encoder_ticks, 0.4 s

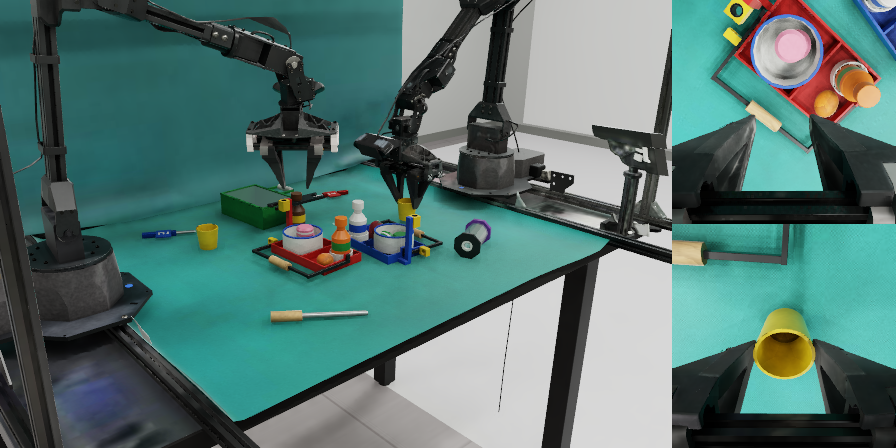R joints -1 -5 49 0 46 -2, 6 -222 47, 0 -1 -100, 100 1 0, 39. L joints -6 4 15 9 63 -56, -14 79 152, 13 -15 -98, -70 -72 2, 36. Camera -876 703 463, 72 -60 -35, -64 -77 0
2034,1995,2605,2051,2571,2030,39,1976,2095,2222,2154,2766,1411,36

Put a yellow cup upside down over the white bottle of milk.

2035,1880,2540,2052,2579,2029,28,1976,2095,2222,2154,2766,1411,36
